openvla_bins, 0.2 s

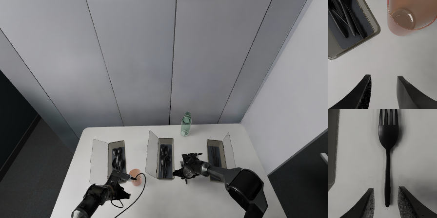R 127 381 914, -3 55 83, 99 -7 9, 26. L -226 403 782, 7 41 91, 98 16 -15, 26. Camera 976, 1 -68 -73

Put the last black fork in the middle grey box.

128 128 128 128 128 128 75 128 128 128 128 128 128 74
